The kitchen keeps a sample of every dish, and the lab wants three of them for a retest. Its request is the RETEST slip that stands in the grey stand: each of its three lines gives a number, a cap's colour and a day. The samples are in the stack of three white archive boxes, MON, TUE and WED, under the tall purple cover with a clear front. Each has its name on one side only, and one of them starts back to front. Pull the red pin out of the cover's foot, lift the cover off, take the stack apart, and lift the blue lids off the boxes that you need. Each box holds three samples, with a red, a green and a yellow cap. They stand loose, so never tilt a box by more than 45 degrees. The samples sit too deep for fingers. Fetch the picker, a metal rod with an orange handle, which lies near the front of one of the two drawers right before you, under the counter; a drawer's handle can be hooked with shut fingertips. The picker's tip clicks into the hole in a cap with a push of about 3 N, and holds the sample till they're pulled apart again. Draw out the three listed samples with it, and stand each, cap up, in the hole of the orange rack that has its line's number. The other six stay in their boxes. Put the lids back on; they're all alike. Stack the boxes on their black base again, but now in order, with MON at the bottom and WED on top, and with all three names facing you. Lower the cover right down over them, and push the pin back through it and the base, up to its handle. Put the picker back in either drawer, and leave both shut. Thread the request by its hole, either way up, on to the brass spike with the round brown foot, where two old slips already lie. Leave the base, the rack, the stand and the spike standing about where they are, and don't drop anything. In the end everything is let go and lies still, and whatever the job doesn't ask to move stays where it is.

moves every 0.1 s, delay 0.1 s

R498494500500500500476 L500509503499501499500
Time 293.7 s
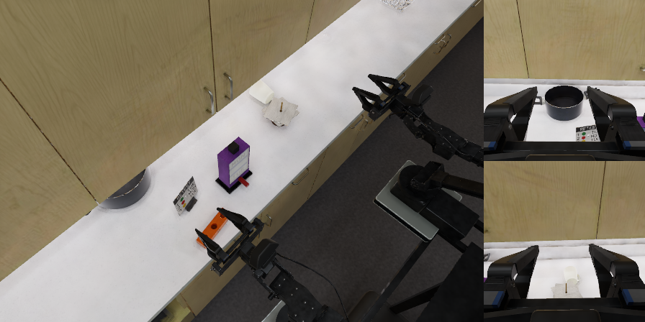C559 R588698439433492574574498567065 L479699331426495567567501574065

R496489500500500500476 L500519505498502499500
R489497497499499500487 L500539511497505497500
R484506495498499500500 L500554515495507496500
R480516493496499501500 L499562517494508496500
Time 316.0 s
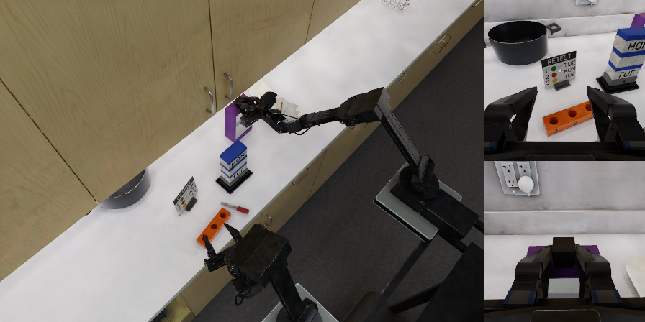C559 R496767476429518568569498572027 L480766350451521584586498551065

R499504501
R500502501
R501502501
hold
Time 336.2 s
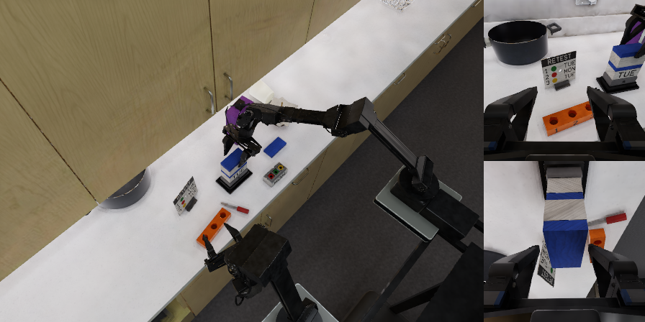C559 R493784421473592470573499431063 L480766350451521584586498551065

R504511500
R504506500
R504505501
R503504501
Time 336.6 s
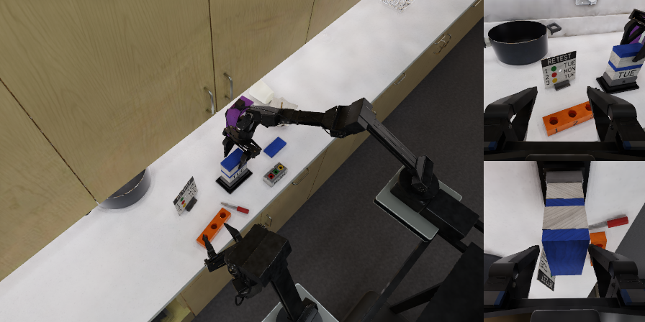C559 R493786421473592470573499431063 L480766350451521584586498551065

R503504501
R503504501
R503503501
R502502501
hold
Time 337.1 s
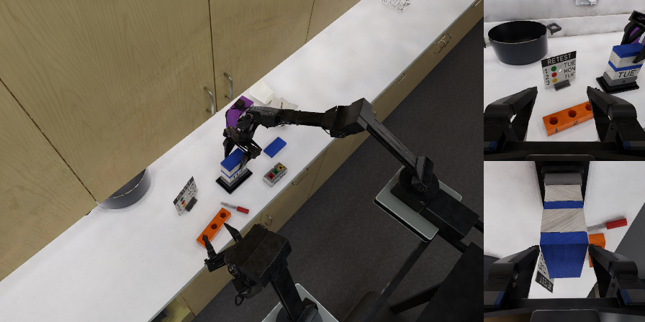C559 R494787420474592470573498432063 L480766350451521584586498551065

hold
hold
R500500501500500501471
R500500501500500500471
R500499500500500500482
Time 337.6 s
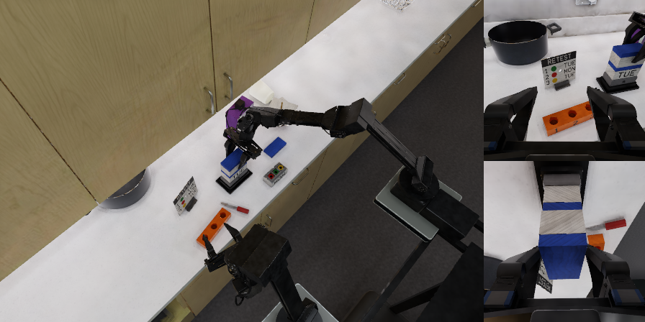C559 R494787420474592469573498432045 L480766350451521584586498551065

R499499501500500500490
R499499502500501501490
R499499501500500501490
R500489501
R501479502500499500490
R527480508500487500490
R550481515500475502490
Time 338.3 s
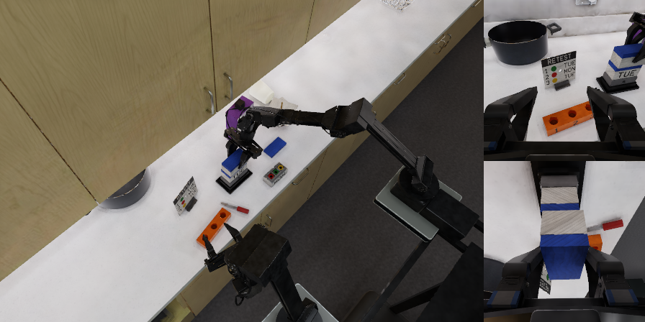C559 R497787420478592467578496437045 L480766350451521584586498551065

R567485520500464502490
R573491523500459502490
R567497516499453501490
R560501510499450501490
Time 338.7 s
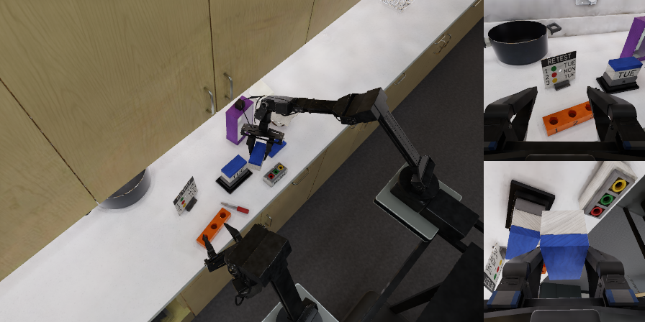C559 R522786427495591459599498484045 L480766350451521584586498551065

R550503506500447500490
R544505507500446500490
R539507509500446499490
R536510511500446499490
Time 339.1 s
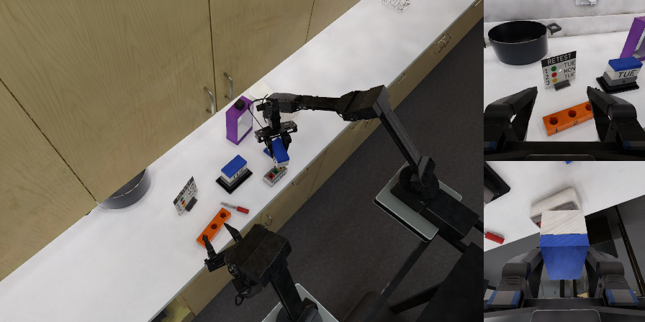C559 R539788430521591464587500550045 L480766350451521584586498551065

R532512510500445498490
R529513509501444498490
R523514509501444498490
R518513510501444499490
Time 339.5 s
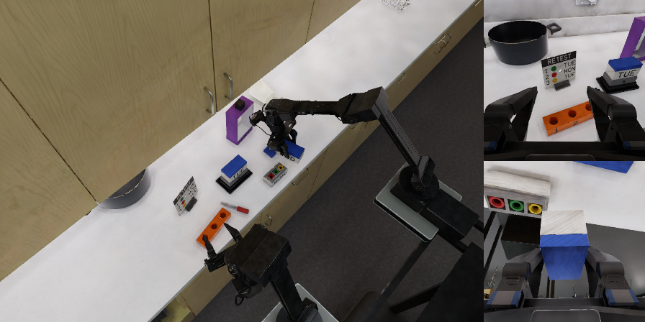C559 R550793434540590484534501594045 L480766350451521584586498551065

R512512512501445500490
R507510513501445501490
R503511512502445502490
R501511511502444502490
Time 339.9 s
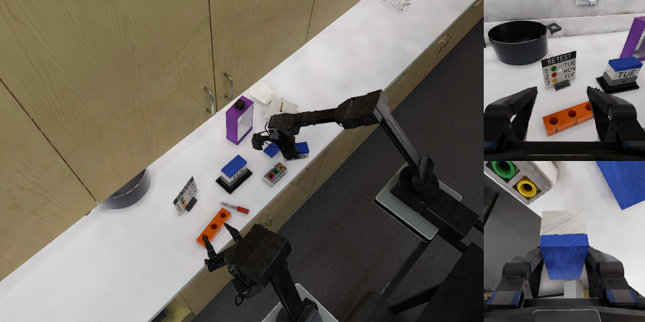C559 R555799439542590512467503594045 L480766350451521584586498551065

R499519507501455502490
R498526505501467501490
R498524502501482501490
R501523499500491500490
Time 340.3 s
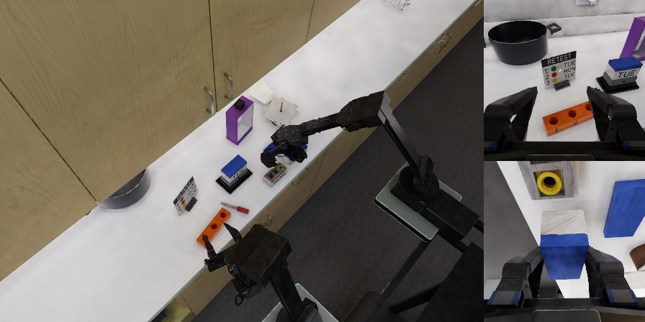C559 R555807443530591529430500572045 L480766350451521584586498551065

R502515496500496499490
R502509495500497498490
R502505495
R502504495
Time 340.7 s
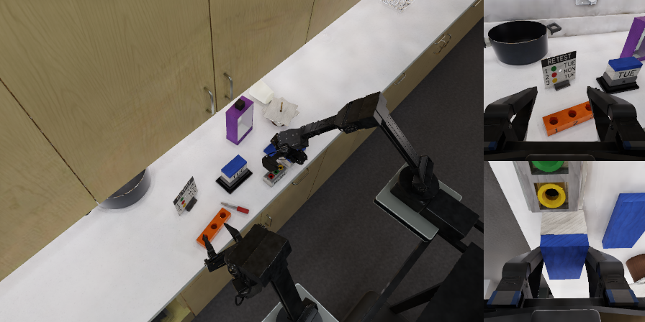C559 R555810443529591530428500570045 L480766350451521584586498551065

R502503495
R502502496
R501502496
R502502497
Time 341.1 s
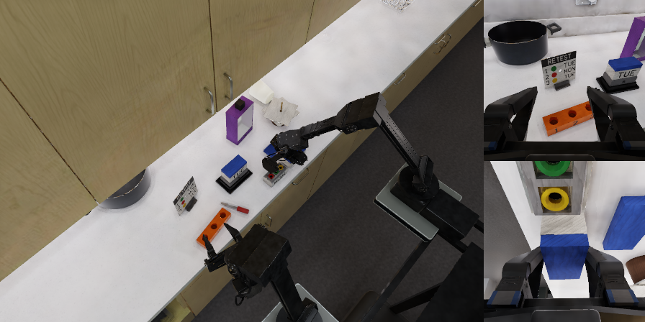C559 R555810442529591530427501569045 L480766350451521584586498551065

R502502499
hold
hold
hold
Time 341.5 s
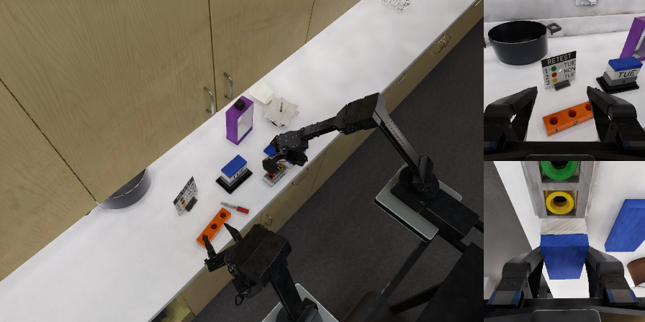C559 R555811442530591530427501569045 L480766350451521584586498551065

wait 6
R499499500500501501520
R499499500500501501520
R500498500500500500514
hold
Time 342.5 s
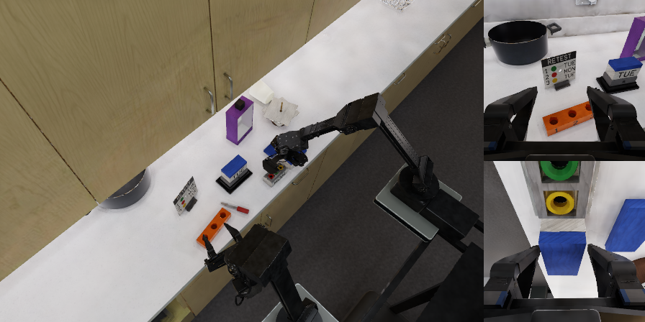C559 R555811442530591530427501569063 L480766350451521584586498551065

R500489500
R499481501
R494458500499500502500
R489439499498501503500
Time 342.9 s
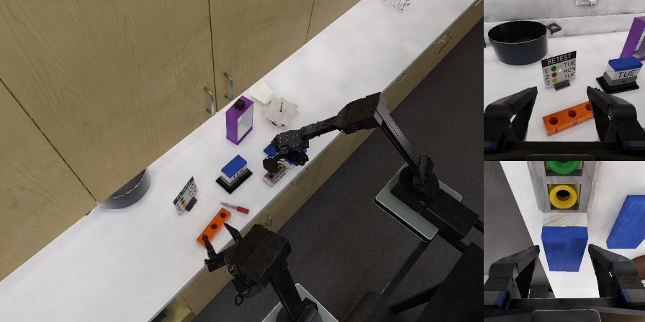C559 R556806441531591529427502569063 L480766350451521584586498551065

R467441491493503509500
R448451483488504515500
R432465476484504520500
R425472472482504521500
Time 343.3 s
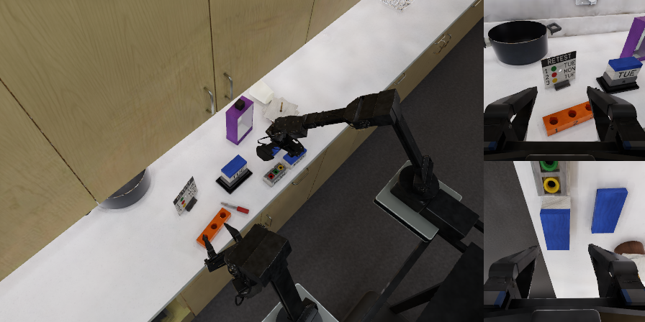C559 R542790437520597516430502572063 L480766350451521584586498551065

R422477470480502522500
R423482469479501522500
R423483470478499522500
R423482470478498522500
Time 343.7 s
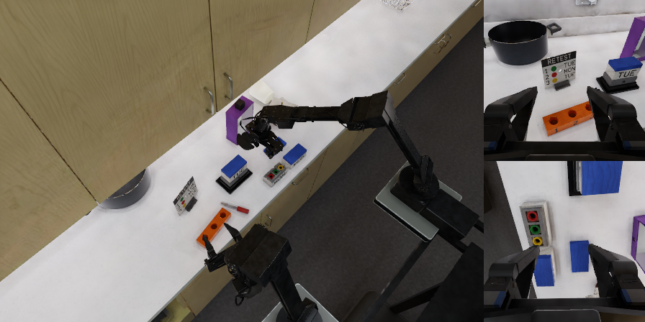C559 R516784427495600492431502573063 L480766350451521584586498551065

R434490474482497520500
R443498478485497518500
R464508485491498512500
R479513491495499508500
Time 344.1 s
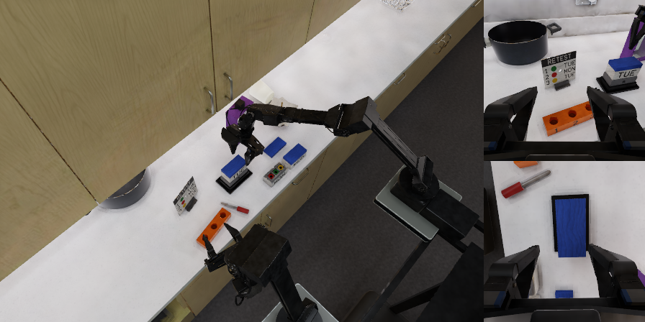C559 R498785420477593473429503570063 L480766350451521584586498551065

R489507496498500505500
R492500498499500503500
R494496499
R495495499
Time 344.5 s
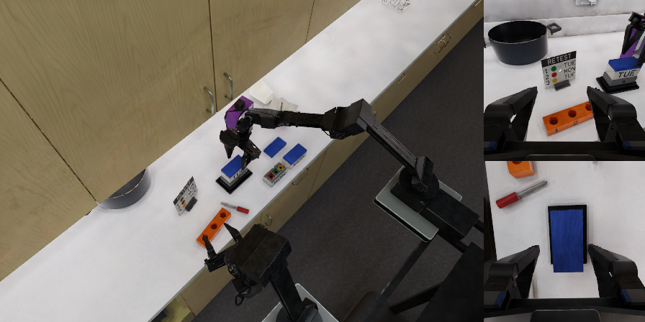C559 R497788419475593472429502570063 L480766350451521584586498551065

R494493499
R494493499
R495495499
R497497499
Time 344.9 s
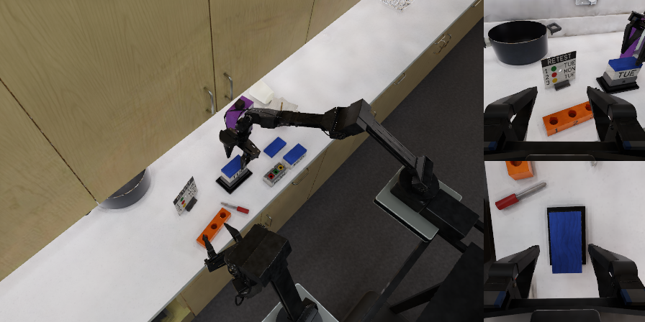C559 R495787419474592472429502571063 L480766350451521584586498551065

R499499499
hold
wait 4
R499506500500499500500
R498513500
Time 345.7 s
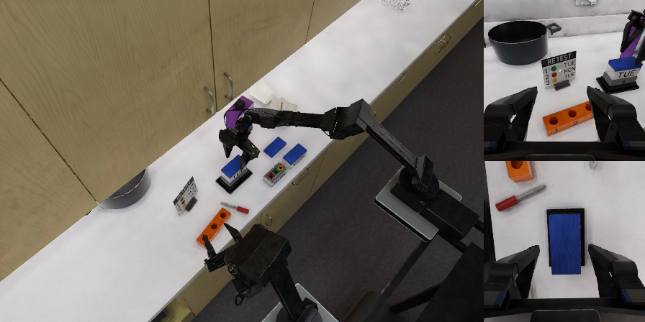C559 R495787419473592471429501570063 L480766350451521584586498551065

R499523500500498500500
R499528500
R499526500
R499522501
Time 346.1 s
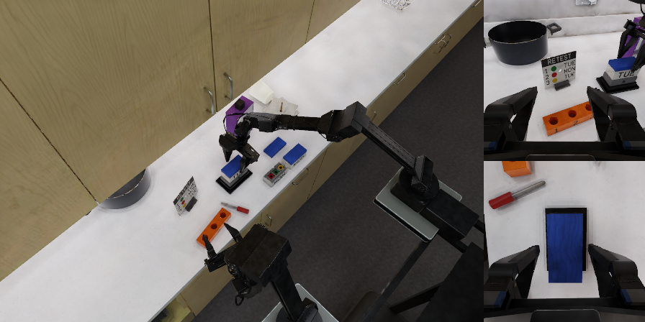C559 R495796418474592471427501568063 L480766350451521584586498551065

R499513501
R499505501
R500502501
hold
